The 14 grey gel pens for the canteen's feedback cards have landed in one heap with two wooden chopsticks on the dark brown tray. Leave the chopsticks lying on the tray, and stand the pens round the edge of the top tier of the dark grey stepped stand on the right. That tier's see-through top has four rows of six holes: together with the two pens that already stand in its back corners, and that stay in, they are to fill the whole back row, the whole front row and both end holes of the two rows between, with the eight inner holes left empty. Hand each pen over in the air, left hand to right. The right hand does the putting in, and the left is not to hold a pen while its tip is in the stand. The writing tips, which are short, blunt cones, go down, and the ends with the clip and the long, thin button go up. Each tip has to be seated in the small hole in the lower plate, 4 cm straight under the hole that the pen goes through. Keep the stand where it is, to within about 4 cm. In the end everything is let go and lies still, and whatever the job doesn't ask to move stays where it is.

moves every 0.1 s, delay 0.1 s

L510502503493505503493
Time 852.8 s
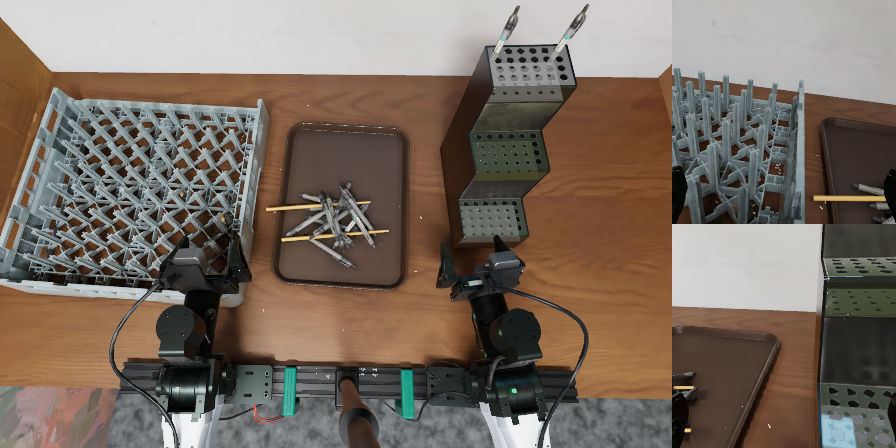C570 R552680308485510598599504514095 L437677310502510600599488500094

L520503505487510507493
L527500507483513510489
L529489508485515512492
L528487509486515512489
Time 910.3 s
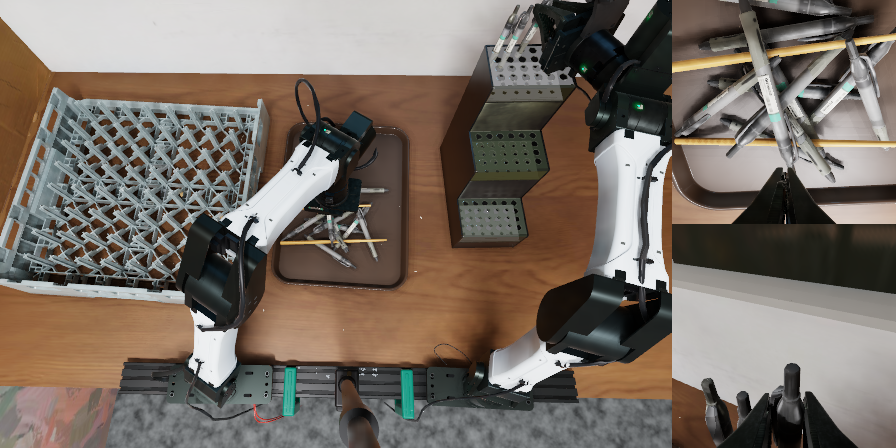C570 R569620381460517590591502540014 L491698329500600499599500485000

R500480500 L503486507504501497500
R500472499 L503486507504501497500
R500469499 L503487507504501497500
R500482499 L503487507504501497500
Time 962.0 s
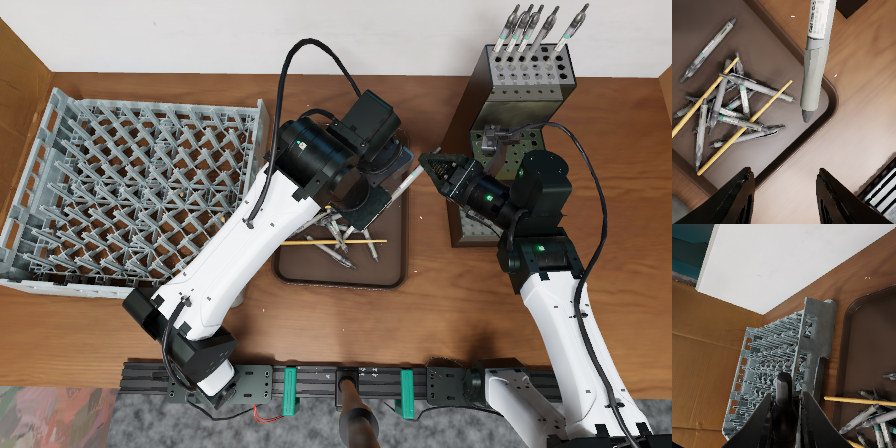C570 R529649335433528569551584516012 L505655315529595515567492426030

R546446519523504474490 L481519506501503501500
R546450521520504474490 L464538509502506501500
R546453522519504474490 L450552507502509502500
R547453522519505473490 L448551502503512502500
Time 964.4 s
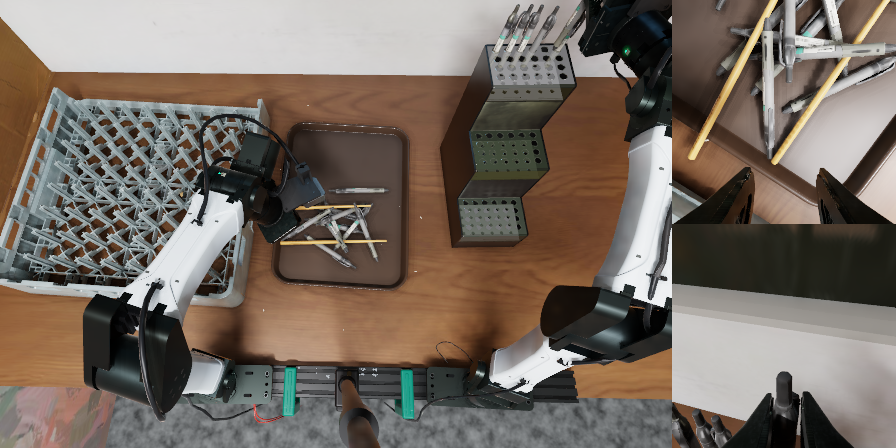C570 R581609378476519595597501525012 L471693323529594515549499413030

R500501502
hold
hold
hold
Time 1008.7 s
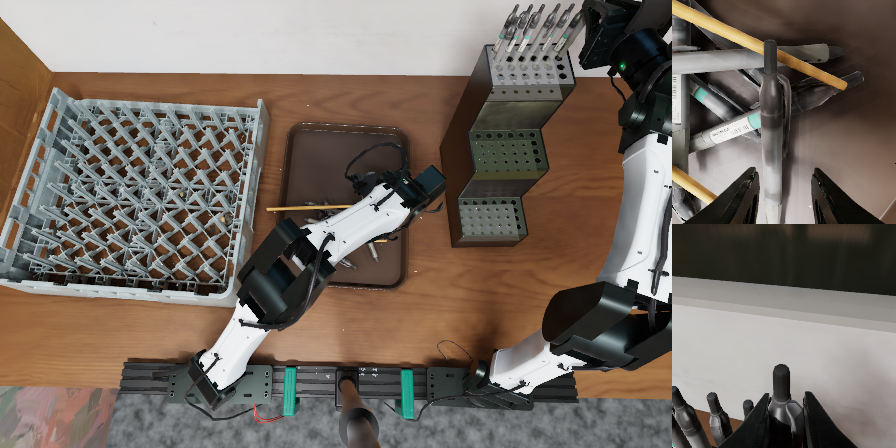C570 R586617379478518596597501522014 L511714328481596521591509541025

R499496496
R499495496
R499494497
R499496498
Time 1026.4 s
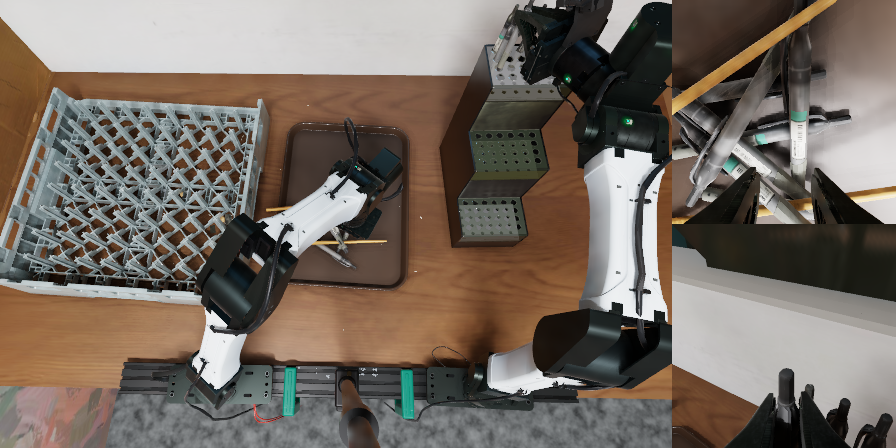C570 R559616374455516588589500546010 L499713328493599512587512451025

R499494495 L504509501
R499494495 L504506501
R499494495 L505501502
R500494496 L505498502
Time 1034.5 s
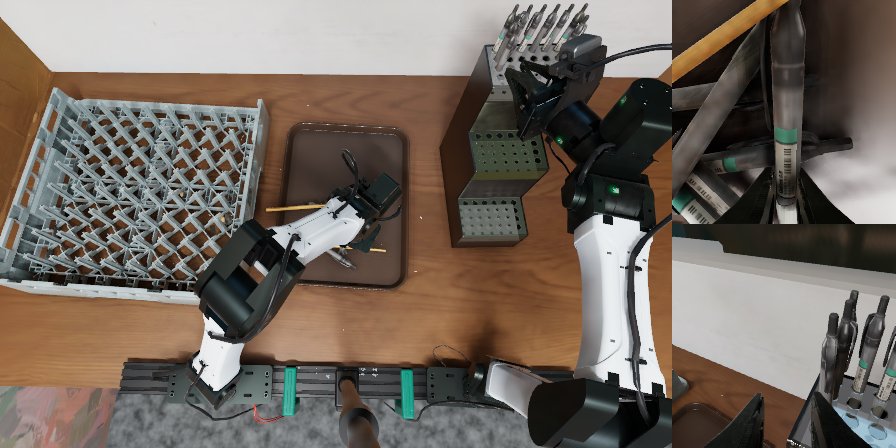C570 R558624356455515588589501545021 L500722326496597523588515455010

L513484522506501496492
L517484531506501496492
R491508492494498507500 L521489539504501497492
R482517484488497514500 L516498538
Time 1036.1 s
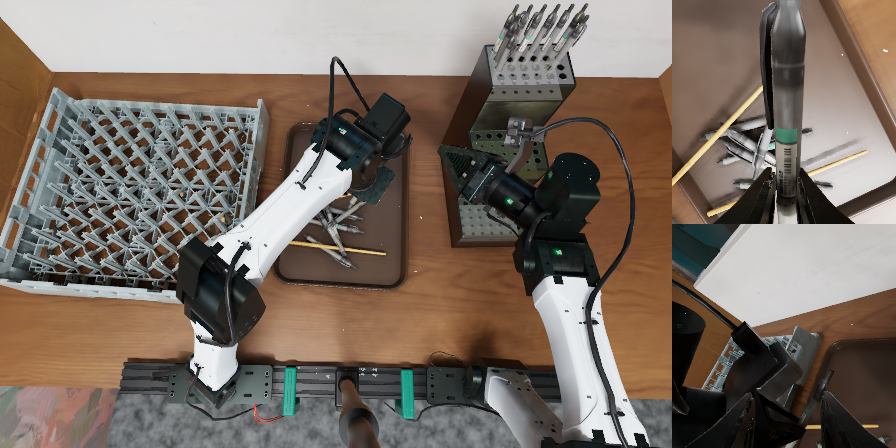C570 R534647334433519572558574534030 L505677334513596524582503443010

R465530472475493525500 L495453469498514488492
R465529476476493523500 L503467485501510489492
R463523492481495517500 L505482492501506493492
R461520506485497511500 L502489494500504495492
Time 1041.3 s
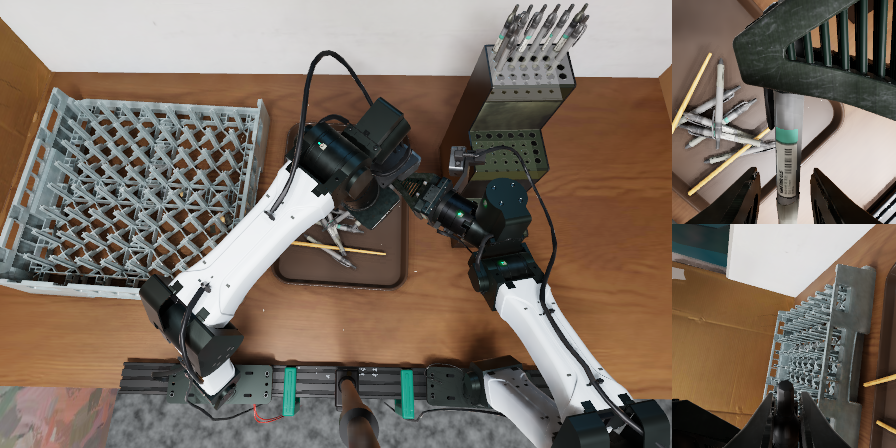C570 R515659330423516561530594514011 L509663318528595515566492426024

hold
L494483497500500500506
L489466495500500500506
R517485507505503493491 L493467499502500498500
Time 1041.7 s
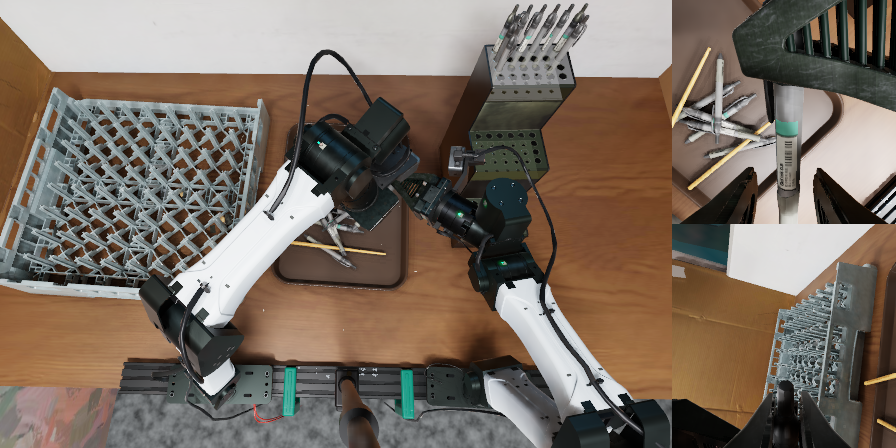C570 R515659329422516561530594514011 L507661316526596513567492426028

R534470513510507485491 L500480504504501497500
R548446521519508479491 L499496503
R551429522527507476491 L499497502
R551429520528506474491 L499497502
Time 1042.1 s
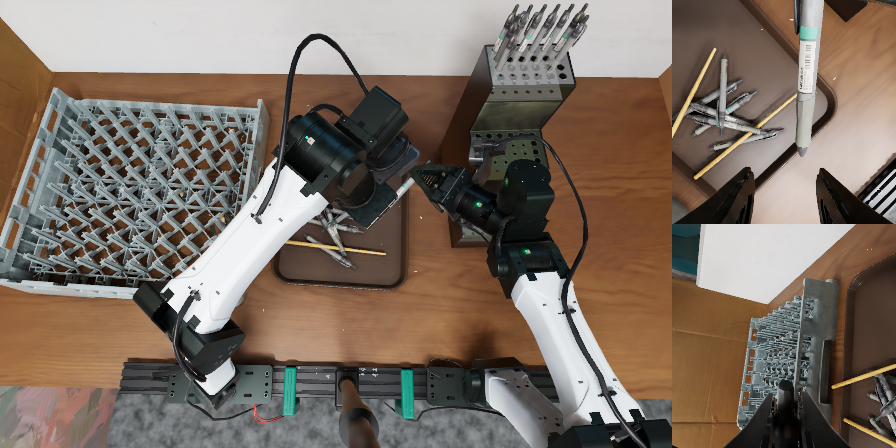C570 R526655333430528565544589509011 L507655316528595515566492426030

R550436519526506473491 L499497503
R551439520525506472491 L488518508502504500500
R552444521523507471491 L477539513502506501500
R553446521522507471491 L466555512501508503500
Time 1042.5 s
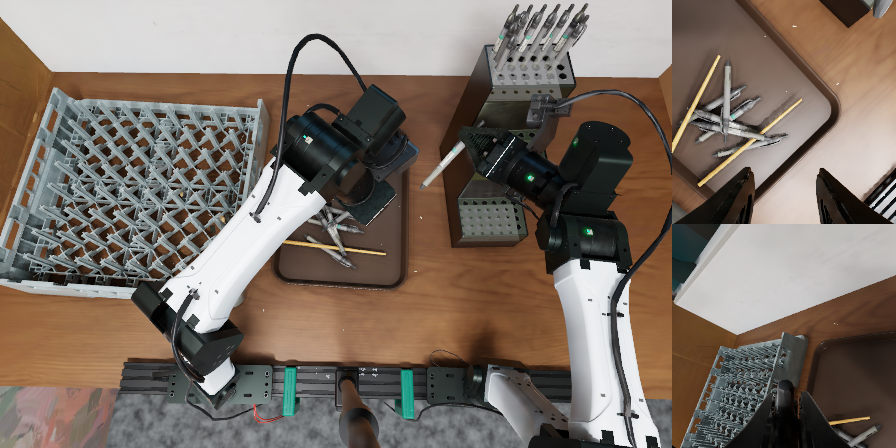C570 R543637339443530576566572521010 L506658318529594516566493425030

R554446521521508470491 L464554508502511503500
R555446521521509470491 L466550507503513501500
R556447521520510470491 L466550506504514501500
R557448520519510470491 L467551506504514501500
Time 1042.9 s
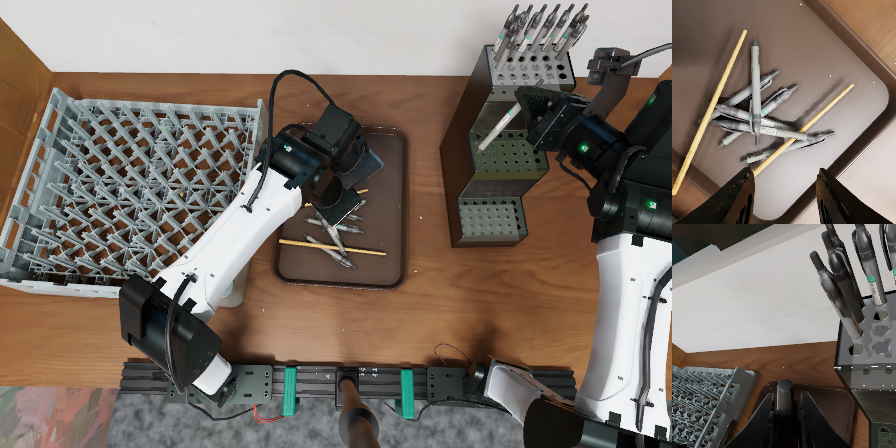C570 R560621346457529585585546527010 L494678325527595516561496421030

R557449519518511471491 L467552505503514502500
R554453521516511472491 L479533500502511501500
R551458522515511474491 L490514495501508500500
R536481533511508481491 L500503493500506499500
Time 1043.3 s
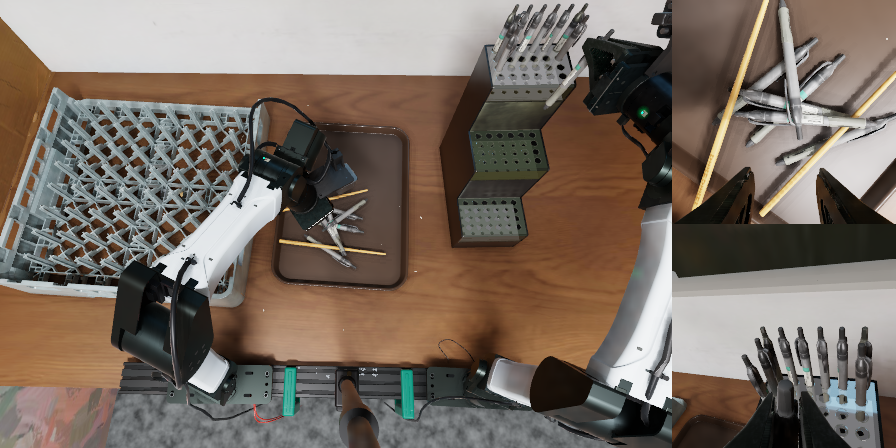C570 R577607354472524593596517524010 L484693329526595517553500415030

R523503543507506488491 L501502494500504498500
R513515543503504494491 L501502494
R507515538501504497491 L500502494
R503502521502503498491 L500500495
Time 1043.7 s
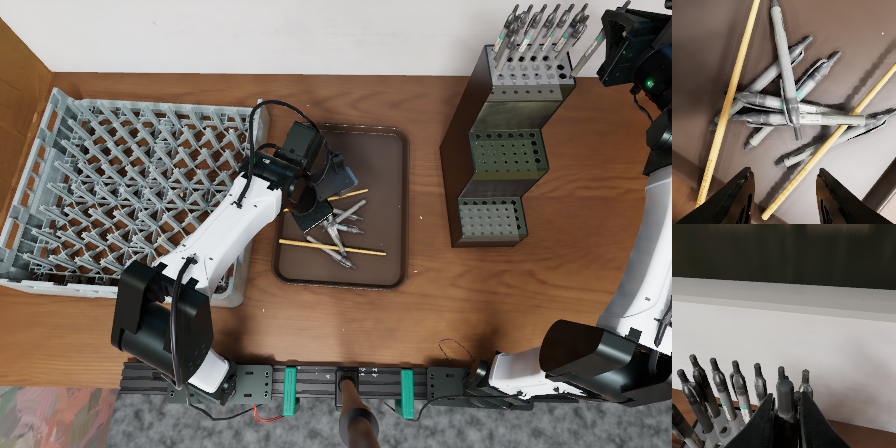C570 R585610367478522595598504521010 L485694328527595516550500413030

R501491508504503498491 L500497498
R501483501505503497491 L500496500
R501483500505503498491 L500498500
R500484499504502498491
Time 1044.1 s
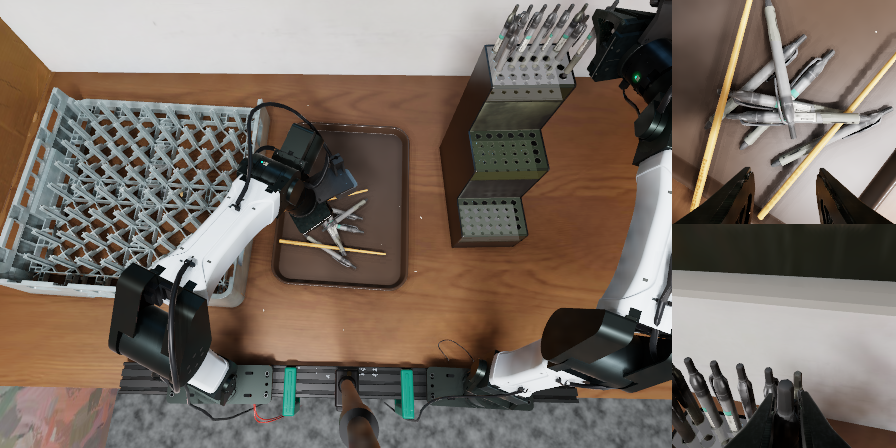C570 R585613371479523595598504520010 L485693327529595516549499413030

R500484499504502498491
R499486499504502499491
R500491499
R500495499
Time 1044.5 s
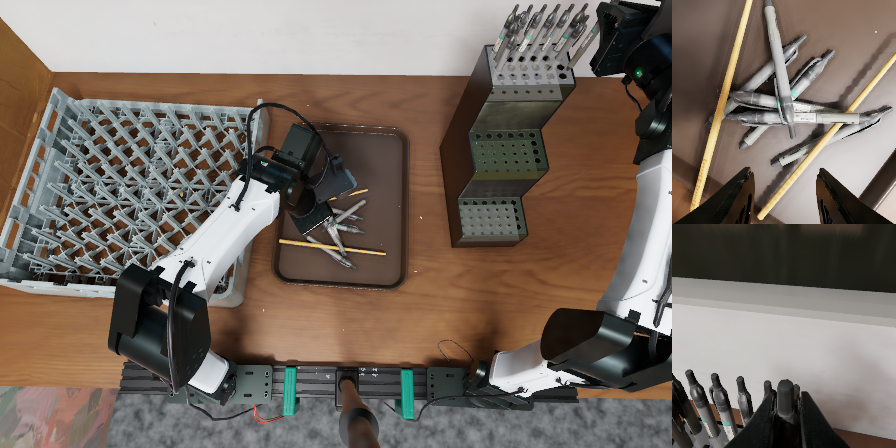C570 R585611371481521596598501519010 L485693327529595516549499413030

R500496498
R499496498
R499496498
R499496498
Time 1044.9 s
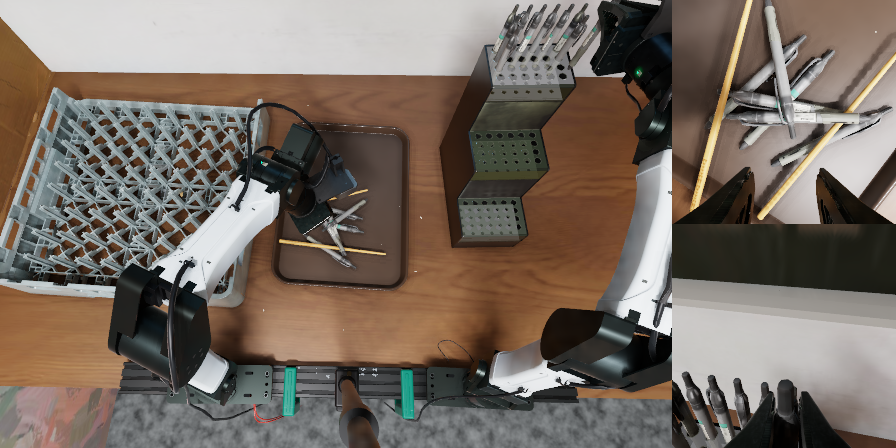C570 R586610371482521596598501518010 L485693327529595516549499413030

R499496498
R499496498
R499496498
R499497498
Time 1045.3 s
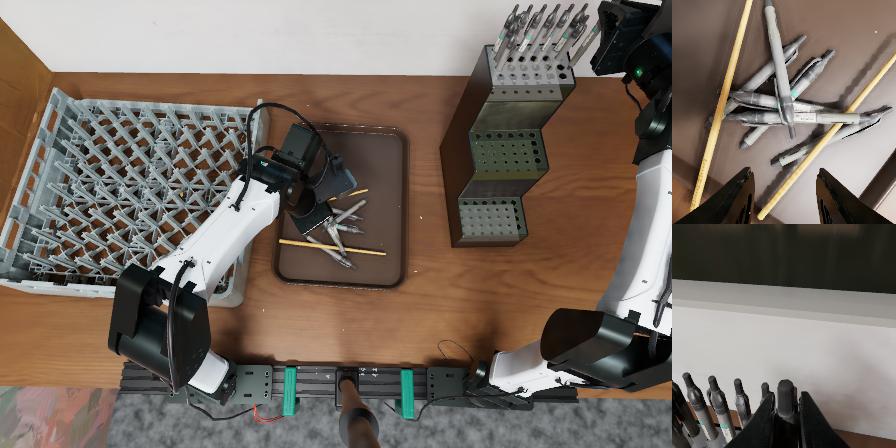C570 R586610371482521596598502518010 L485693327529595516549499413030

R499498499
hold
hold
hold
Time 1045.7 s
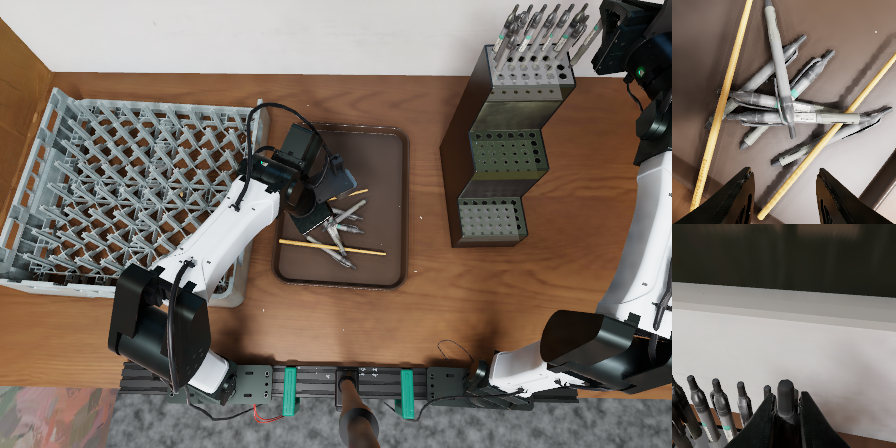C570 R586609371482520596598501518010 L485693327529595516549499413030

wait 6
R499502504 L514513511499495507500
R499503508501500500491 L529525521497491514500
R499506510 L540536532496487520500
R501511511 L542541534496484523500
R502517510 L538538537498482523495
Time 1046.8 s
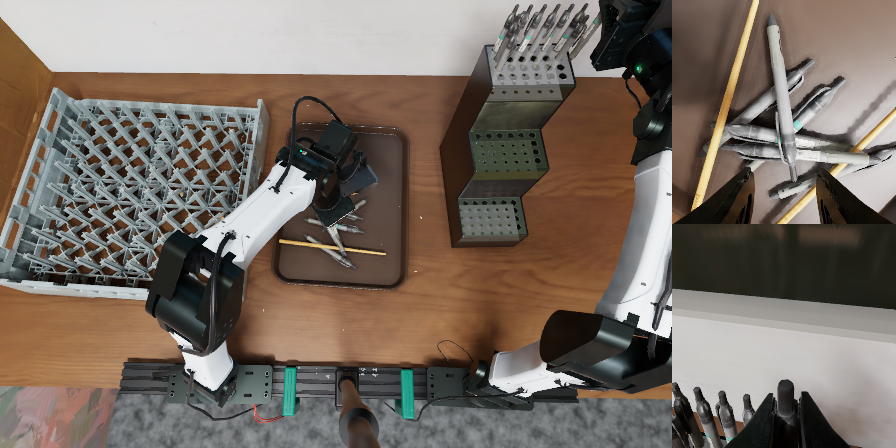C570 R584607371481516597598499519010 L495701333516598512554502416030

R503520510496501501491 L536536538500482522495
R504523510496501501491 L522533530503486515500
R505527509495501501491 L509532521505491509500
R505531509494501502491 L500518511504495506500
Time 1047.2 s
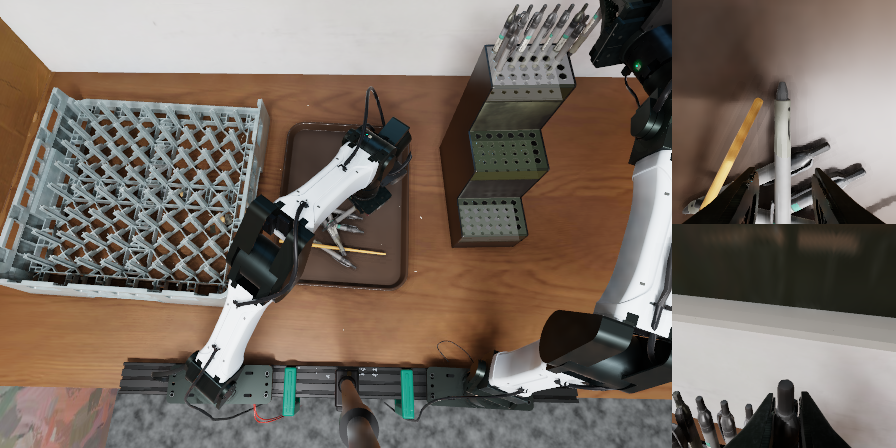C570 R584606372481514597598498519010 L505714341495600508563510423026

R505534508494500502491 L501509508503497504500
R504529507495500502491 L501506506502498503500
R503526505495500502491 L502507505501499503500
R503521504495501502491 L502507505
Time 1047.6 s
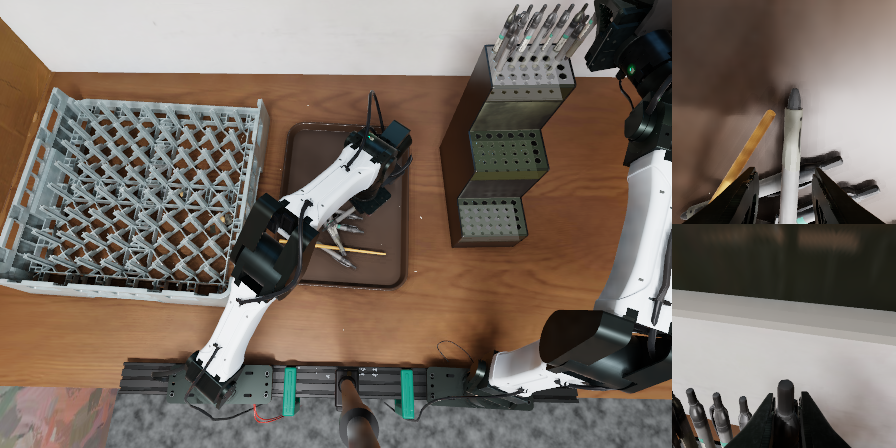C570 R584609373481515597598499519010 L505716342492599510565513425026

R503520504495501501491 L502507505
R503519503495500501491 L501506502
R503519503495500501491 L501503500
R503518503496500501491
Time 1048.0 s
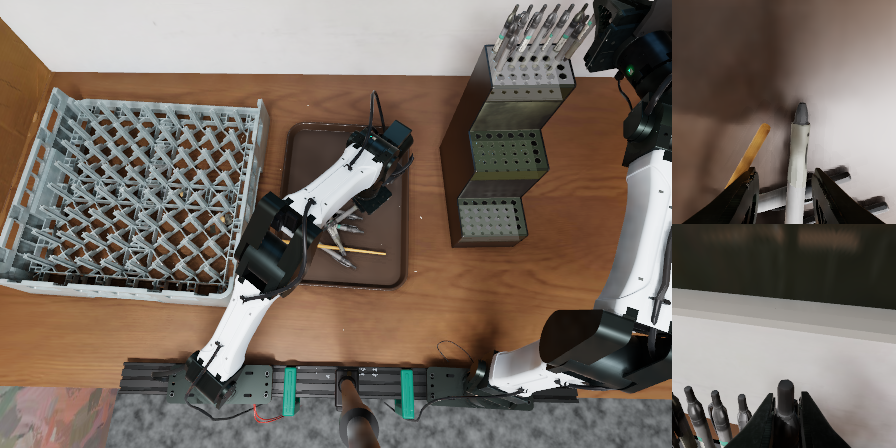C570 R584610373481515597598499519010 L505717344491599511566514426026

R502514503497500501491 L502499499
R502509502
R502504502
R502503502
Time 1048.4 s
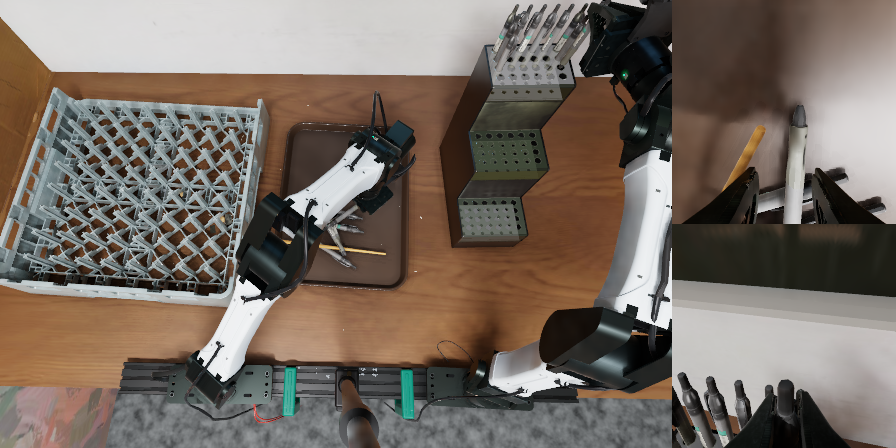C570 R584613373481518597598500519010 L506717344490599512565515426026

R501503502
R501503502
R501503502
R501502501
R501502501
hold
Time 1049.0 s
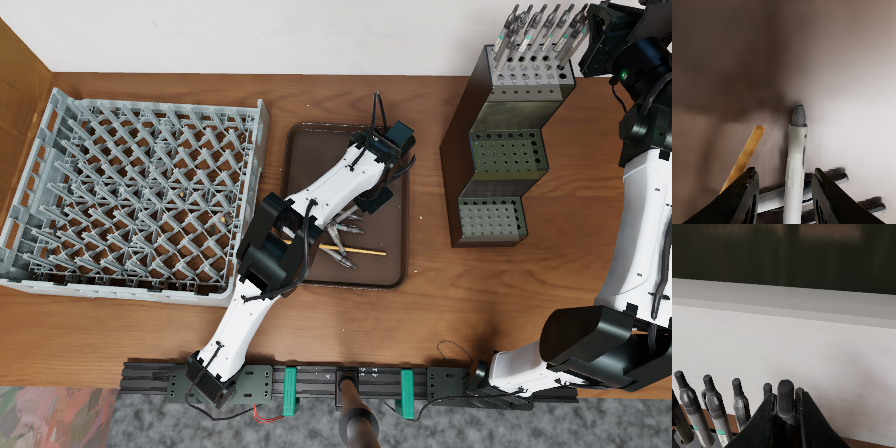C570 R584614374481518596598501519010 L506717344490599512565515426026

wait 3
R500499499500500499491 L501504498
R499499499500500498491 L502508495499501501500
L501512494497501502500
L499515493496501503500
L498515496497500502500
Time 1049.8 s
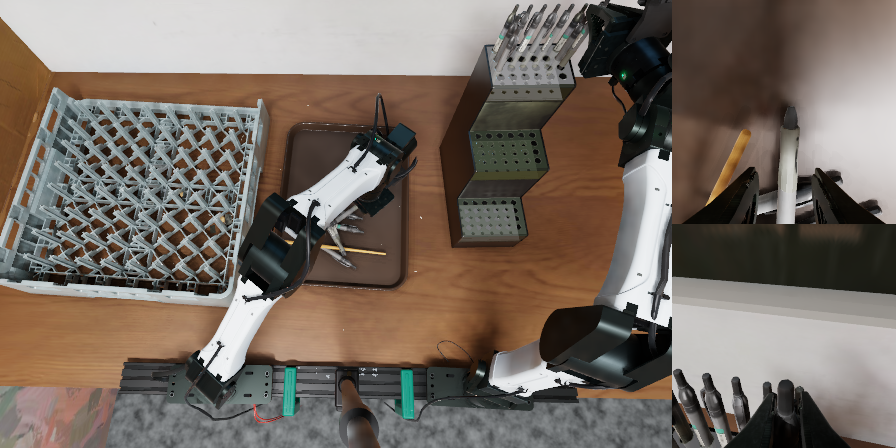C570 R584614374481519596598500519010 L506719343489599510565515425026

L498511498
L499507499499500500500
R500498499 L498507497
R500498499 L498507497
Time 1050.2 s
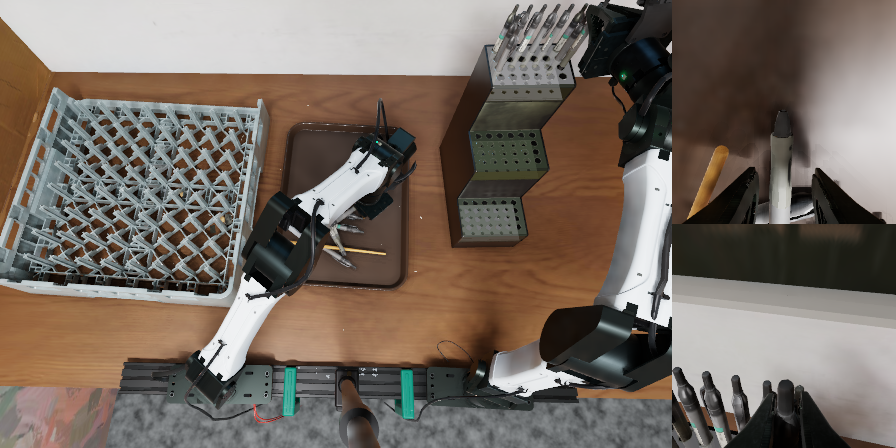C570 R584615374481519596598499519010 L506722342488599508564514425026

R500497499 L498506497
R500497499 L498506497
R500497499 L498506497
R500497499 L498506497
R499497499 L498506497
R499497499 L497506496
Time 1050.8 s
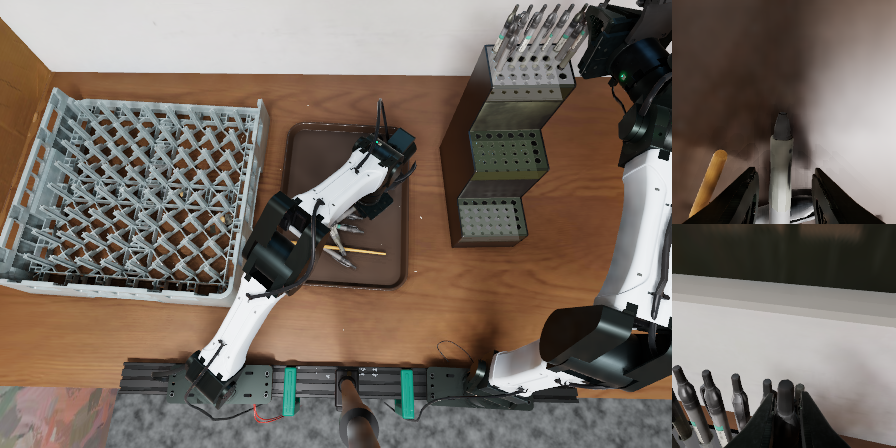C570 R584615374481519596598500519010 L506722342488599508564514425025

R500497499 L498504497
R500497499 L499502499
R500497499
R500497499
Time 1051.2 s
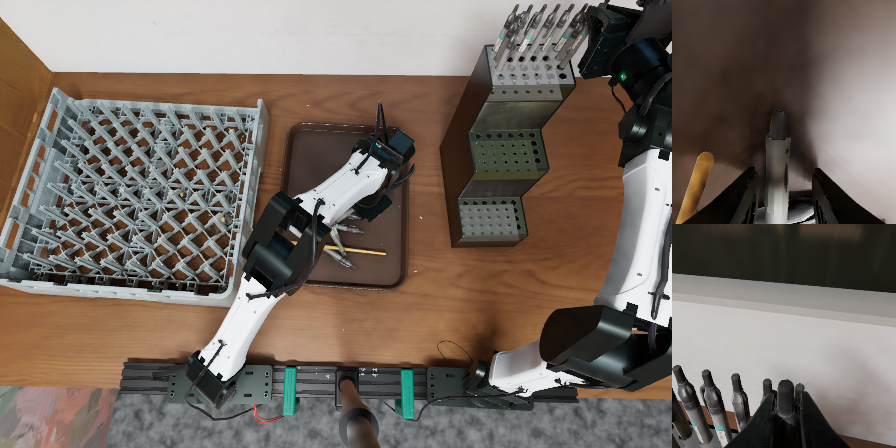C570 R584615374481519596598500519010 L505724341487599507564514425025

R500497499
R500497499
R499497499 L499500500500500501475
R499498499 L499500500500500501475
R499500500 L500500500500500501491
R500502500 L500500500500500500491
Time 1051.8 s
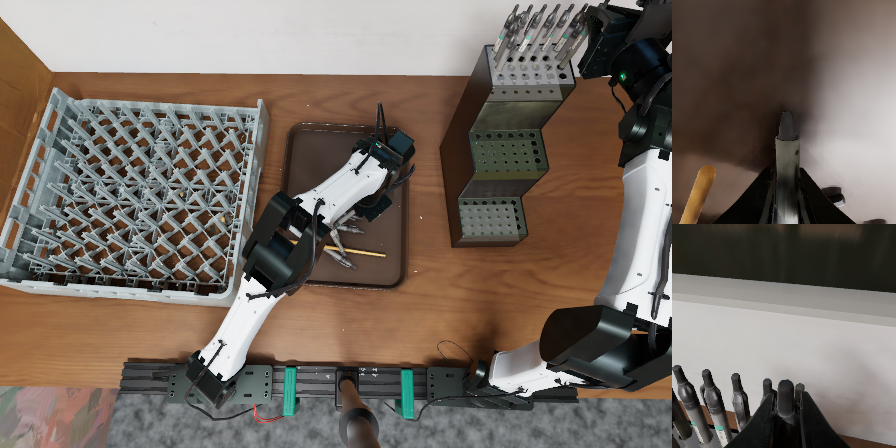C570 R584615374481519596598500519010 L505724341487599507564514425010

R500504501 L502487503502500498491
R501506502 L504474505505500496491
R501508502501500498491 L506459507507500495491
R501511501500499496491 L507444508508500493491
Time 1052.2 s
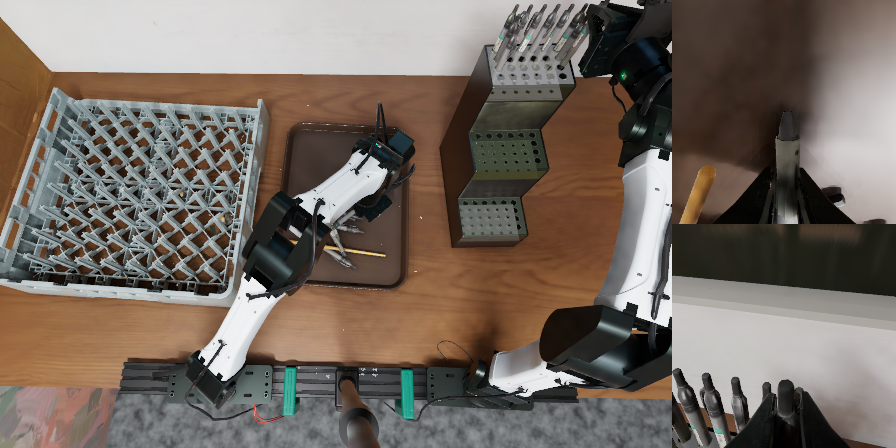C570 R584614374481518597598499519010 L505723341487599507564514425010

R500513501499499496491 L504422505508500490491
R500511500 L502404503509501487491
R500511500498501503491 L497395498508502483491
R500511500497502509491 L493396494507502480491
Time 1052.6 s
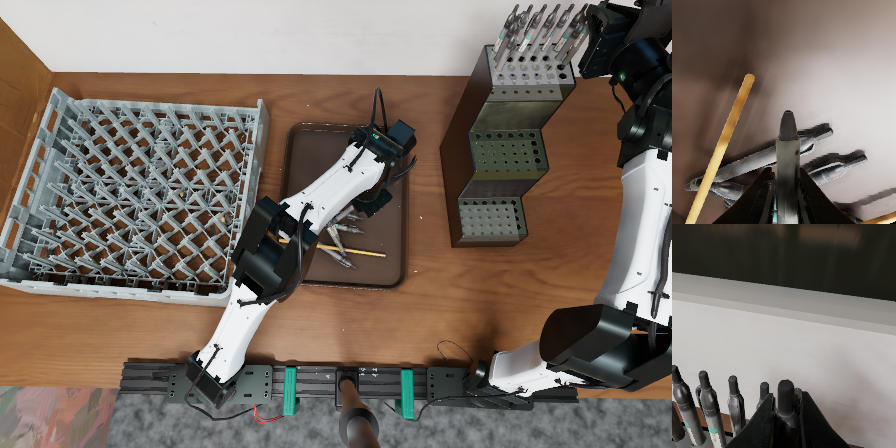C570 R585615374481518597598495520010 L504708339490599508564513425010

R500510499497502509491 L487401491505503479491
R500508499498501507491 L485405488504503479491
R499509498499500502491 L493431492505504484491
R499510498500500498491 L501454497506504488491
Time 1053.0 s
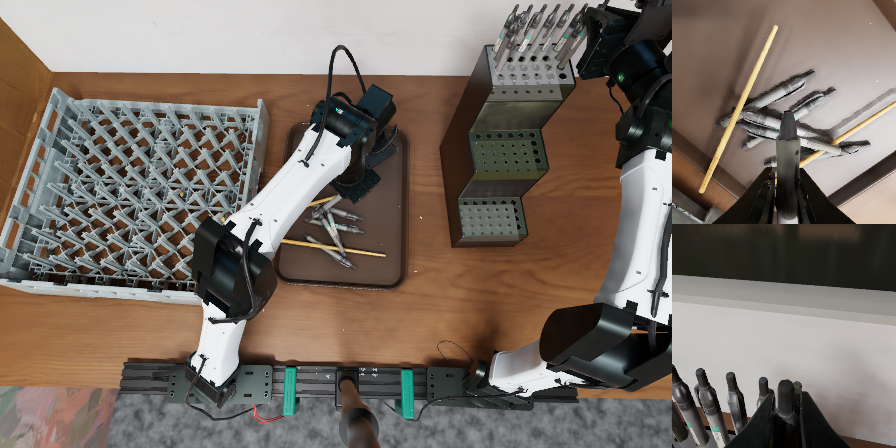C570 R585616374482518597598500519010 L499683336506599509566503425010

R499511498 L504473498504503492491
R499513498 L502480499503502495491
R500513499 L501480500504502496491
R499510499 L500480501504501496491
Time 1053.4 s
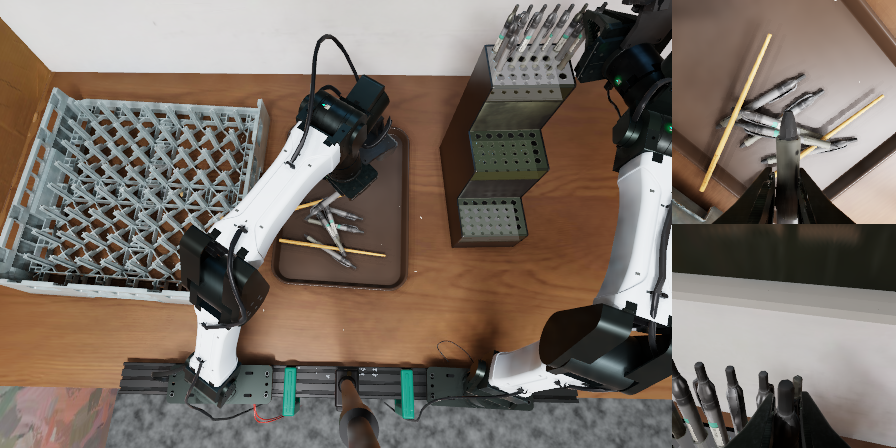C570 R585617374482518597598499519010 L499679335511599510565500424010

R499506498 L500481501504501496491
R499506498 L499484500503501497491
R499505498 L499488500503500498491
R499505498 L499495500
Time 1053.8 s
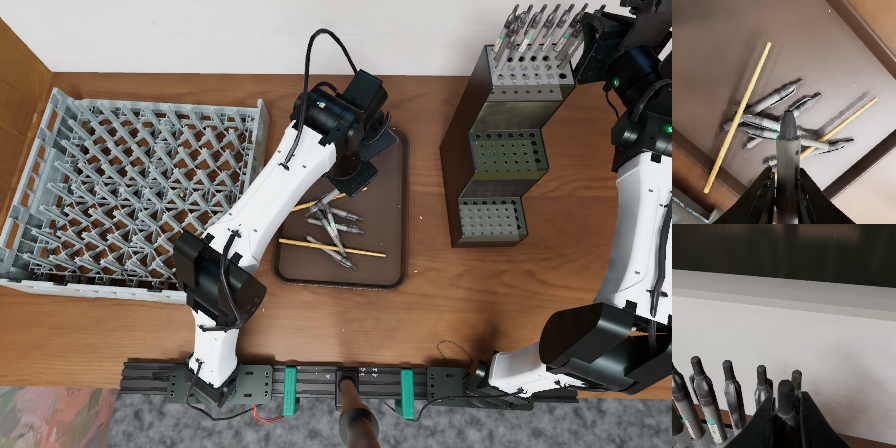C570 R585618374482519597598499519010 L499674335514598512564500423010

R499503498
R499502499 L499503500
L499503500
L499503500
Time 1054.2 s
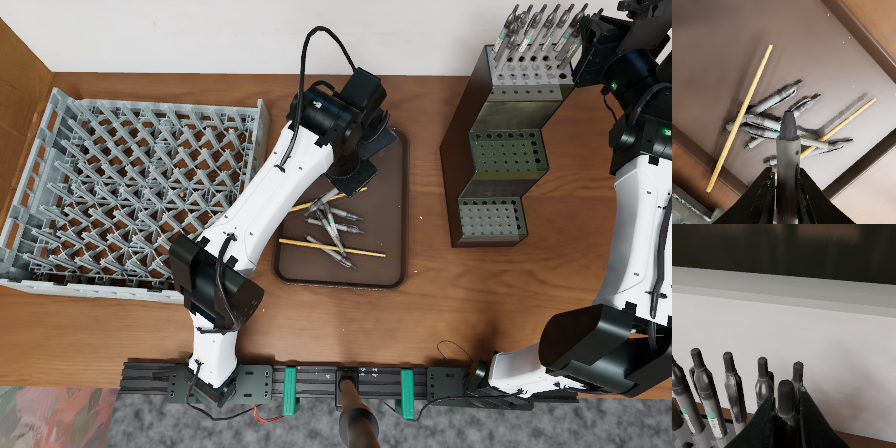C570 R585619374482519597598499519010 L499673335515598513564501423010

L499503500
L499503500
L499503500
L499503500
L499503500
L499503500
R500504500 L499503499
R499508500500499501491 L500503499
R500511500 L499503499
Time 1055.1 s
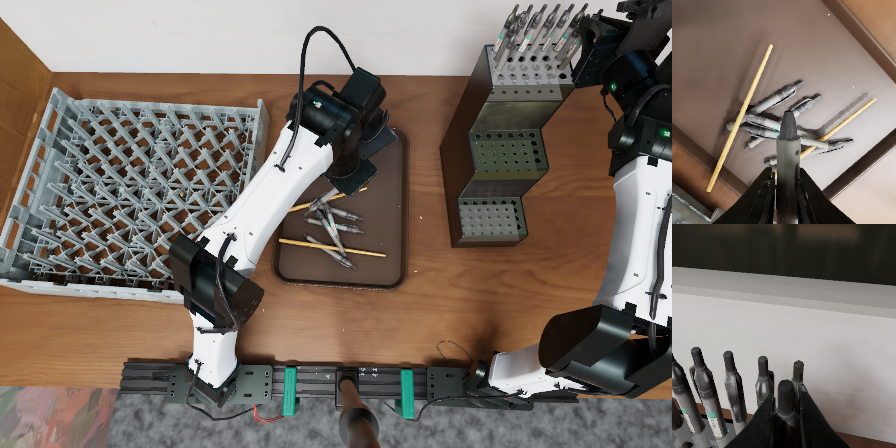C570 R585620374482518597598499518010 L499673335515598513564501423010

R500512500499500502491 L500503499
R500511500 L499503499
R500509500
R499509500
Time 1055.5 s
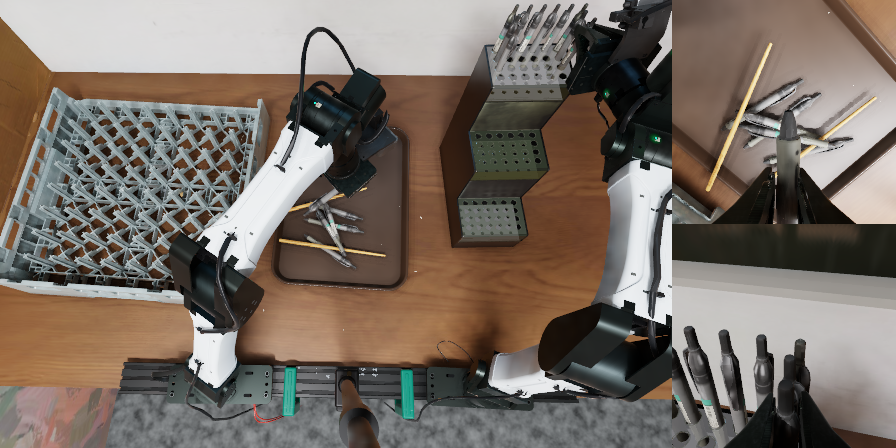C570 R585623374482518597598499518010 L499673335514598513564500423010

R499510500
R500509500
R500507500
R500506501
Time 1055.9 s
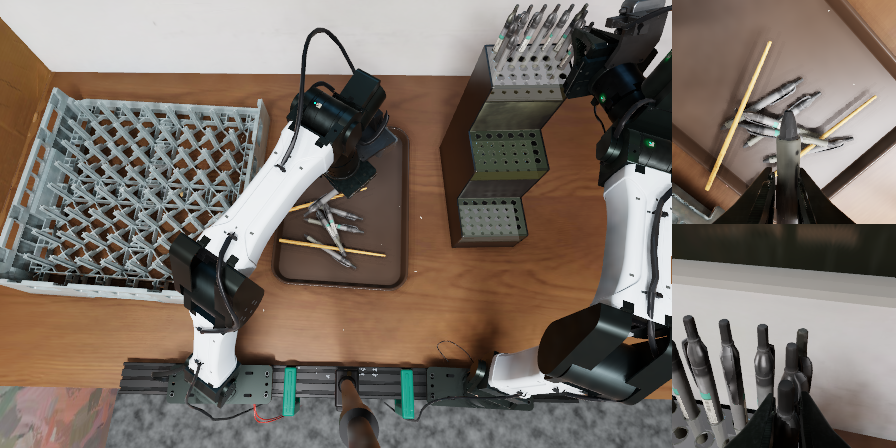C570 R585625374482517597598498518010 L499674334514598512564500423010

R500505501
R500505501
R500505501
R500505501
R500504501
R500504501
R500504501
R500504501
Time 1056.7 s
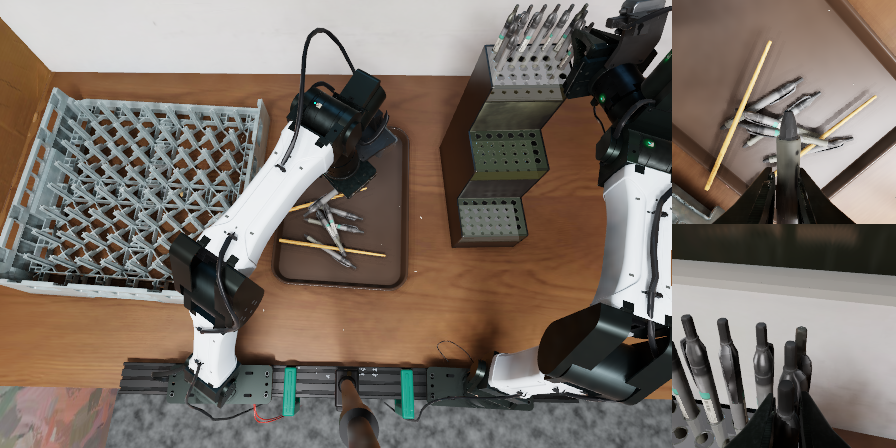C570 R585625374482518597598499518010 L499674334514598512564500423010

R500504501
R500504501
R500503500
R500503500
R500503501
R500503501
R500503501
R500503501
R500503500
R500502501
R500502501
R500502500
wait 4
R500501500500499500514
R500501500500499500509
R500500501500500500505
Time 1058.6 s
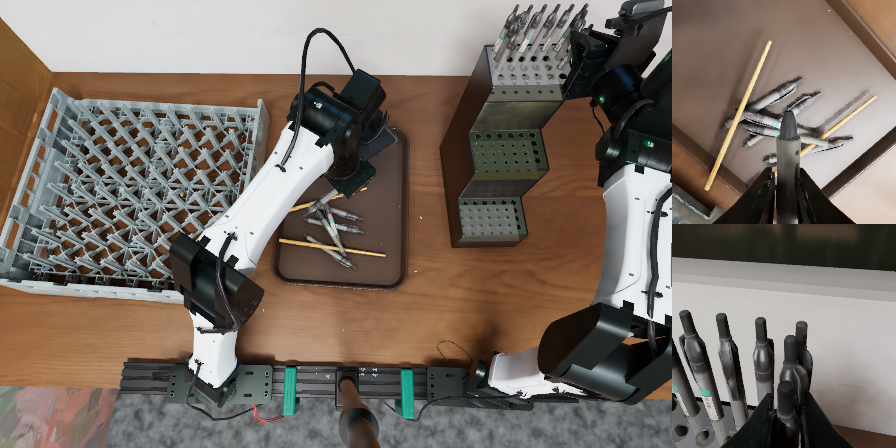C570 R585627373482519596598501518016 L499674334514598512564500423010

R501493501
R501491500503500499500
R501491500
R501491500
R500492500
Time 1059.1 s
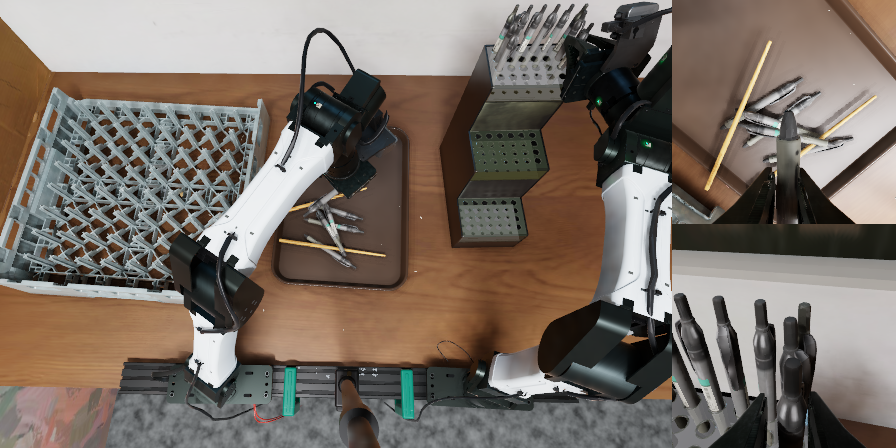C570 R585628374482520596598501519018 L499674334514598512564500423010

R500492500
R502492488
R503491475
R498490460
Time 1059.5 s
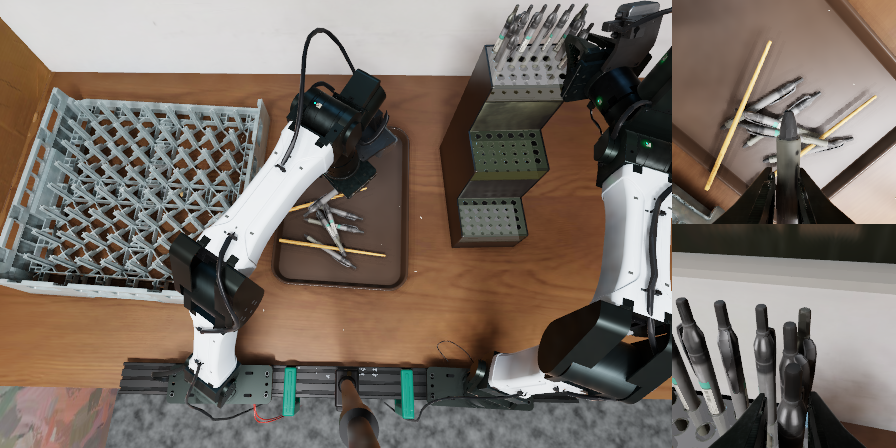C570 R584628373481520596598501519018 L499674334514598512564500423010

R494487449
R480495450504499492505
R469507455506498486505
R461521464508497479500
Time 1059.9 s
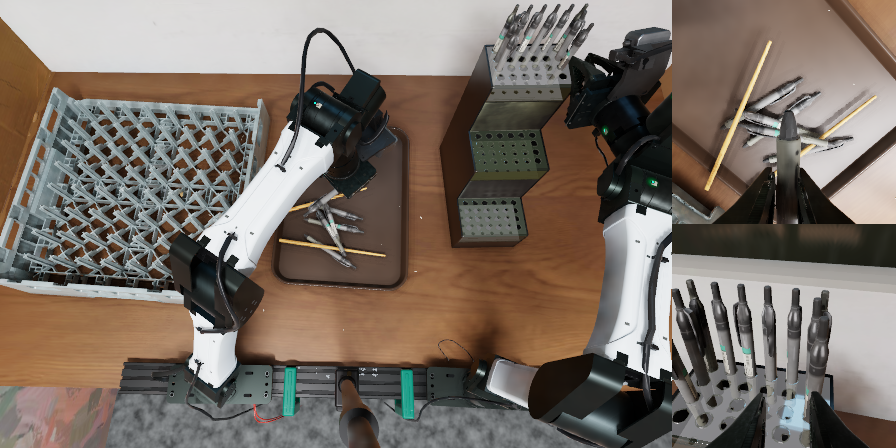C570 R581625359481517597598498520021 L499674334514598512564500423010

R456529470509497474500
R457533473509498471500
R460533473510499470500
R462532473511500469500
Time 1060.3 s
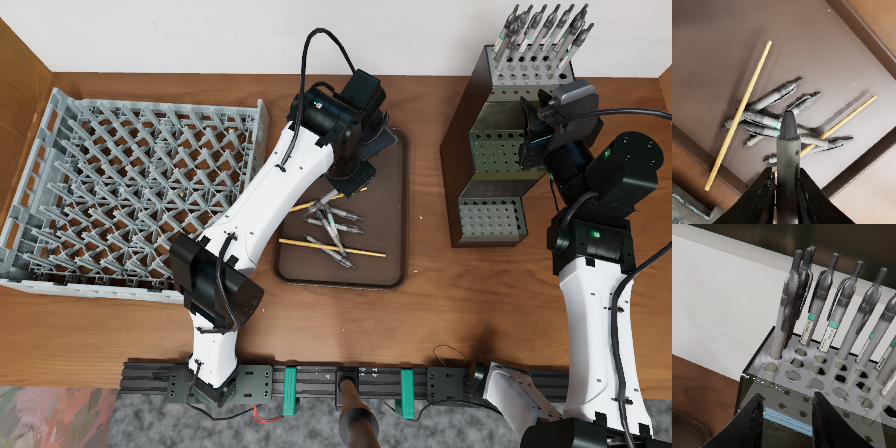C570 R563633349475511596593473527022 L499674334514598512564500423010

R463532473511501469500
R463533474511502468505
R465533475512502468505
R466534475512503468500
